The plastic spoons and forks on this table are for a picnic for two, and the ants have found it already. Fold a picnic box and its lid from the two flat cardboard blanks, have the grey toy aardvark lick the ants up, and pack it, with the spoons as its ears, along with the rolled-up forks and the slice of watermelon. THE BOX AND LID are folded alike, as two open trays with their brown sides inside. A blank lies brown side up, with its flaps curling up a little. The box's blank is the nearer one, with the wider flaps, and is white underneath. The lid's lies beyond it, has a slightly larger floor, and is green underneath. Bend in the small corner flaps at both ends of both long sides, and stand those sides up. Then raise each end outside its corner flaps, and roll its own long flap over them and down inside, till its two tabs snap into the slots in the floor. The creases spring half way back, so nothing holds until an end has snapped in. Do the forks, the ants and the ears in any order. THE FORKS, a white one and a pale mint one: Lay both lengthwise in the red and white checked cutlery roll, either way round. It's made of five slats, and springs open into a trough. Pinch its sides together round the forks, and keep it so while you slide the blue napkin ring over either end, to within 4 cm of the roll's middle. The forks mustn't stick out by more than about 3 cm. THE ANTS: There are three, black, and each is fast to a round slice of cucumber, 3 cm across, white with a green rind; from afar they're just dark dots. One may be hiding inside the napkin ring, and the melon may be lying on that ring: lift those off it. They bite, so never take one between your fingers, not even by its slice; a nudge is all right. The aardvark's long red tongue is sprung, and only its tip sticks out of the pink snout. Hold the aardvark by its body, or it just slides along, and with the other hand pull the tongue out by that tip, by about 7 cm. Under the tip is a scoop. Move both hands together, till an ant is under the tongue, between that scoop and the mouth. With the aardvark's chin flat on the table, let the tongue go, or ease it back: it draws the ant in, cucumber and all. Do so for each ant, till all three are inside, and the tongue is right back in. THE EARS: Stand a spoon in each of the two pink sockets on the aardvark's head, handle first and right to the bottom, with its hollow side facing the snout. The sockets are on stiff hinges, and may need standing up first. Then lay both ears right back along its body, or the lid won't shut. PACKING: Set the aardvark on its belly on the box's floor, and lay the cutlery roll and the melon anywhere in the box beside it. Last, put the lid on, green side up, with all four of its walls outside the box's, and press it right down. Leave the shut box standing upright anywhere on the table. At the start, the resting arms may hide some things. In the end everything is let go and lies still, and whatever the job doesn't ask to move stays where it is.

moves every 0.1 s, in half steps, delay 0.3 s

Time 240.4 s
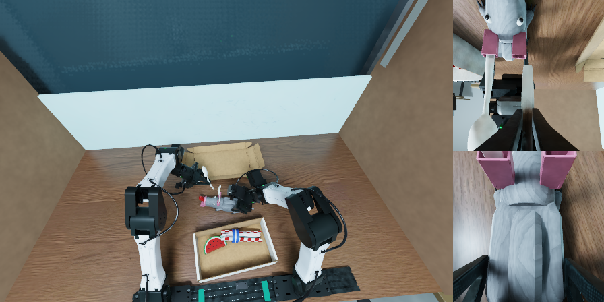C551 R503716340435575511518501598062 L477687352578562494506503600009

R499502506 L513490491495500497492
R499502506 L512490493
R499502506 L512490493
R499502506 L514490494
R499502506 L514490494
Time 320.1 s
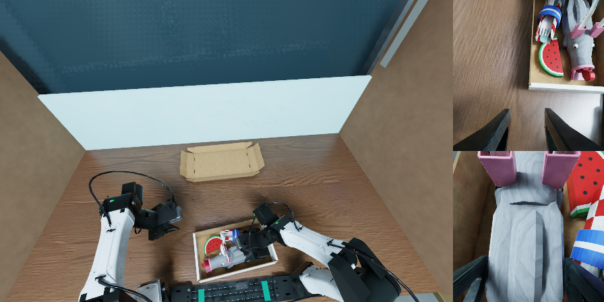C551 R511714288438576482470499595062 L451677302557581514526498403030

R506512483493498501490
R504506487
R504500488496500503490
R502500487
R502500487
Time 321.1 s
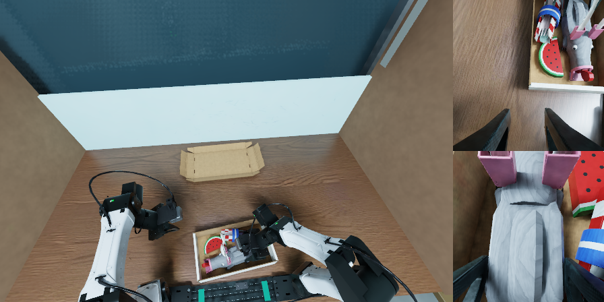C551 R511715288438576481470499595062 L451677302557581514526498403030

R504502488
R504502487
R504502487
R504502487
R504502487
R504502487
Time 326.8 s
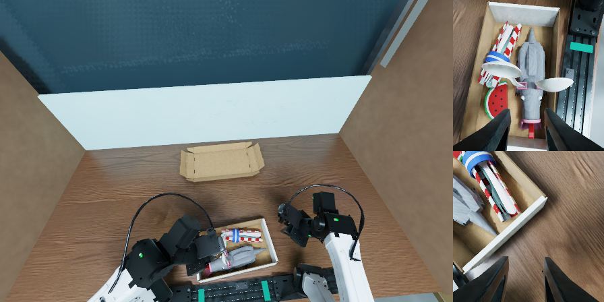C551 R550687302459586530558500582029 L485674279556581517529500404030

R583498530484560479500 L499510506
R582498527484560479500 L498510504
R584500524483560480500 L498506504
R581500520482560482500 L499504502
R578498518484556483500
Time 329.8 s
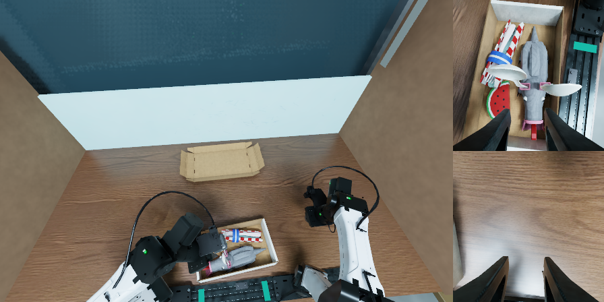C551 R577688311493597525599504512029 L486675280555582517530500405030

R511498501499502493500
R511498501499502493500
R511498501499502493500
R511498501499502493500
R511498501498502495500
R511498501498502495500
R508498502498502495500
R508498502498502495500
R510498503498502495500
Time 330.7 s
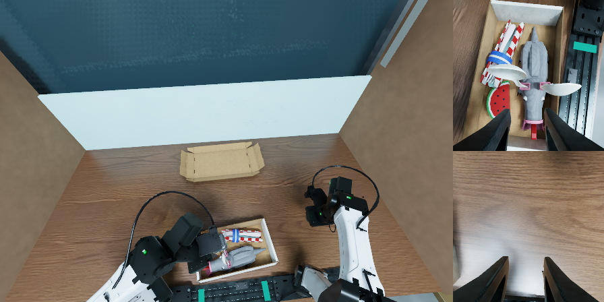C551 R578688311495597524599502512029 L486675280555582517530500405030

R511498501498502495500
R511498501498502495500 L495490493501516498508
R508498502498502495500 L490480484504534497508
R508498502498502495500 L492482476504550496500
R509498500498502495500 L498490468505560494500
R511498501498502495500 L503500463504566496500
R509498500498502495500 L503502462504568496500
R508498502498502495500 L507500463505568494500
R508498502498502495500 L507500463506566492500
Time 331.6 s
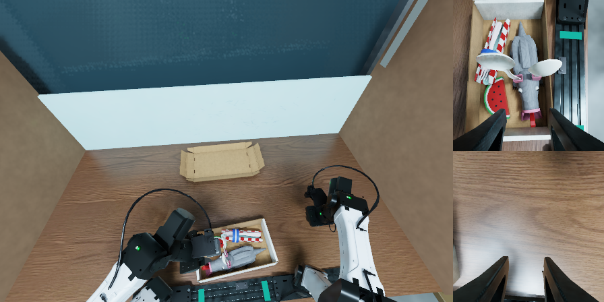C551 R578688311495597524599502512029 L482673277556583506512499401038

R509498500498502495500 L511502461504566491500
R511498501498502495500 L513504460504566491500
R511498501498502495500 L515504461505564498500
R508498502498502495500 L514504462507562504500
R508498502498502495500 L514504467513556511500
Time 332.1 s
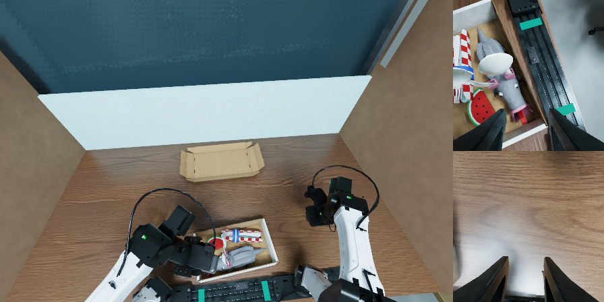C551 R578688311495597524599502512029 L481674269554583485475499403038

R509498500498502495500 L510510471516550517500
R511498501498502495500 L507514477520546523500
R509498500498502495500 L504516479522542527500
R508498502498502495500 L506518483524540528500
R508498502498502495500 L505518485525540526500
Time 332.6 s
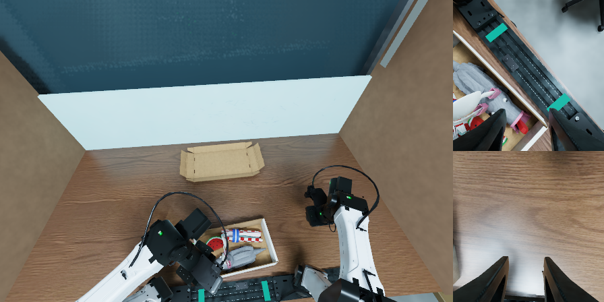C551 R578688311495597524599502512029 L484673262541587472441502420038

R509498500498502495500 L507518490528538525500
R511498501498502495500 L510518494529538523500
R511498501498502495500 L514518498531538522500
R508498502498502495500 L517518502532538520500
R508498502498502495500 L521518508534538517500
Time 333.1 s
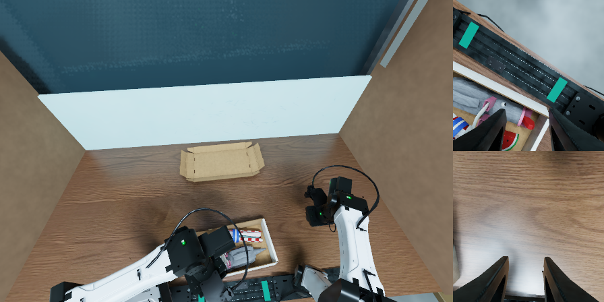C551 R578688311495597524599502512029 L487676257517596477417502444038

R509498500498502495500 L522516513536540513500
R511500501498502495500 L531516522529530510500
R509498500498502495500 L534518526521518508500
R509498500498502495500 L536518527513510504500
R508498502498502495500 L530516520509508504500
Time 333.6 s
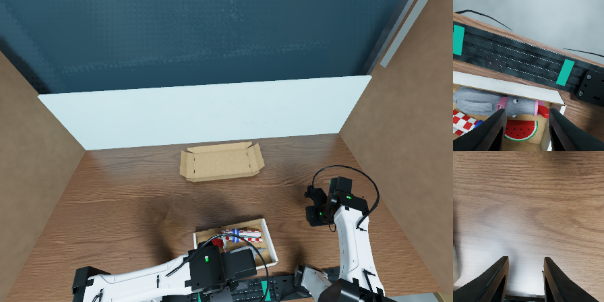C551 R578688311495597524599502512029 L492678256504600493406501465038

R509500500498502495500 L528512516505508503500
R509500500498502495500 L524512514505506503500
R509500500498502495500 L518510509504506502500
R509498500498502495500 L510510507504504502500
R508500502498502495500 L506508505
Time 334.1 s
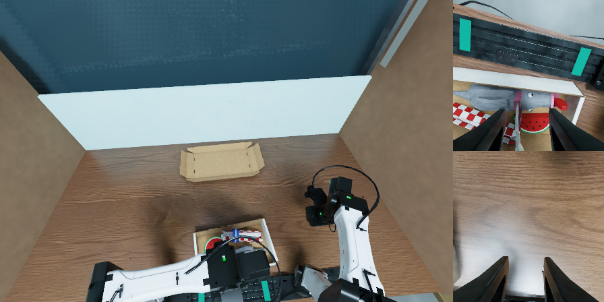C551 R578688311495597524599502512029 L497680260502600498405501469038

R508498502 L501512503503504504500
R508498502 L497518501502504505500
R508498502 L494522499501504507500
R506498501 L492524498500504509500
R506498501 L489524499500504509500
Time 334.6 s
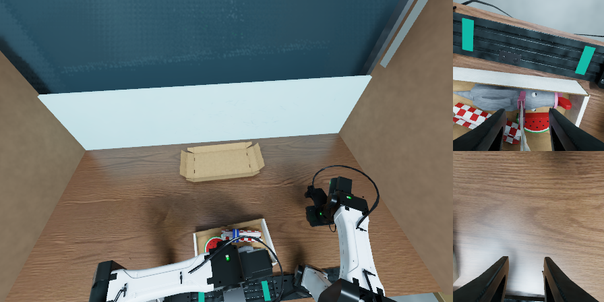C551 R578688311496597524599501512029 L498680260502600499405501470038

R506498501 L489524499500504509500
R506498501 L490524497500504509500
R506500501 L490524497500504509500
R506500501 L490524497500504509500
R506500501 L489524499500504509500
R504500502 L491524500500504509500
R504498502 L491524500500504509500
R505498503 L490524497500504509500
R505498503 L490524497500504509500
R504500502 L490524497500502509500
L491524500500502509500
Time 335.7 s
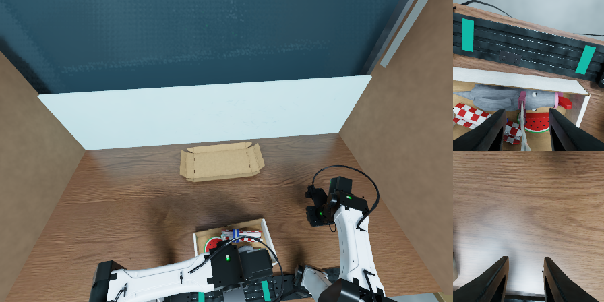C551 R579688311497597524599501511029 L498680260502600499405501470038

R504500500 L489524499500502509500
R504500500 L490524497500502509500
R504500500 L490524497500502509500
L491524500500502509500
L491524500500502509500
L490524497500504509500
L490524497500504509500
L489524499500502509500
L489524499500502509500
L490524497500502509500
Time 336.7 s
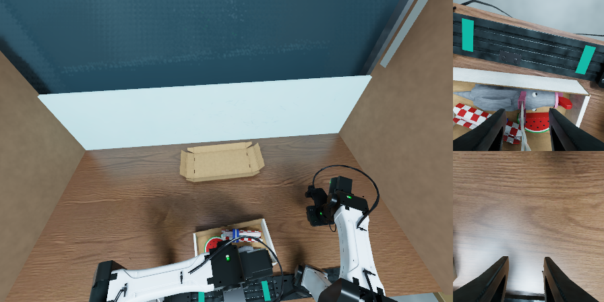C551 R579688311497597523599500511029 L498680260502600499405501470038

L490524497500502509500
L489524499500502509500
L489524499500502509500
L481532520503502504500
L472540538503502499500
L465538552503502499500
L468526551503506499500
L478522536502508501500
L482522527501510503500
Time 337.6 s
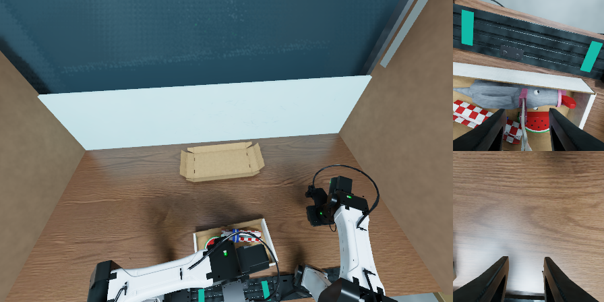C551 R579688311498597523599500511029 L497682264504600499405504468038

L487520522500508504500
L489520522499508506500
L491520518499506506500
L495520515497506505500
L498518517497504505500
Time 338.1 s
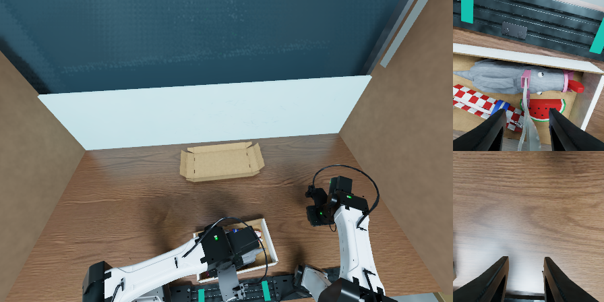C551 R579688311498597523599500511029 L495683272507600501405507469038

L500516513498504504500
L503514508
L503510504
L502506501
L498502499
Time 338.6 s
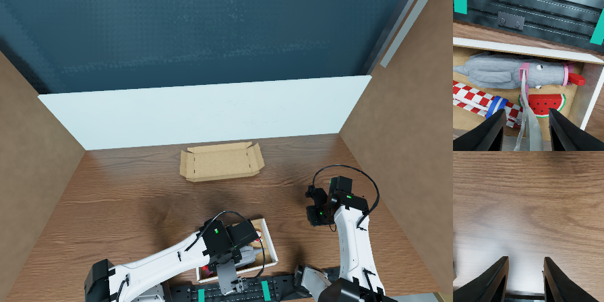C551 R579688311498597523599500511029 L494684276505600501405505470038

hold
hold
hold
hold
hold
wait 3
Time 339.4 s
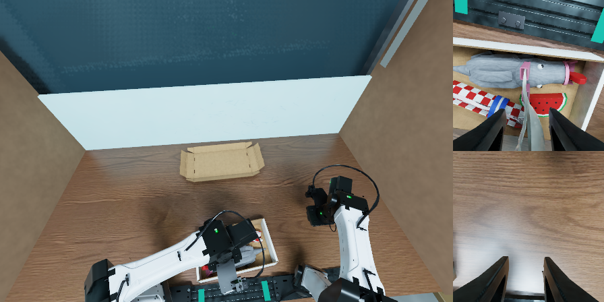C551 R579688311498597523599500511029 L494684276505600501404505471038

hold
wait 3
L500502500500500500463
L500502500500500500463
L498502499500500500486
L498504499499500502494
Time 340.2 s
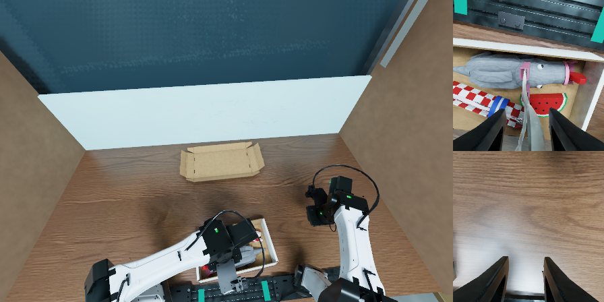C551 R579688311498597523599500511029 L494684276505600501404505471026

L498504499499500502494
L498504499500500500494
hold
hold
hold
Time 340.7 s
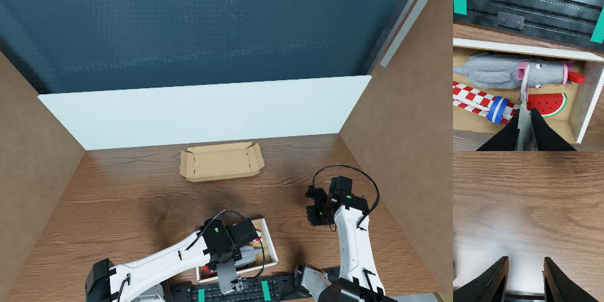C551 R579688311498597523599500511029 L494684276505600501404505471007

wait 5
L496490498
L496478498
L495466497
L498454499
L505444503
L505440503
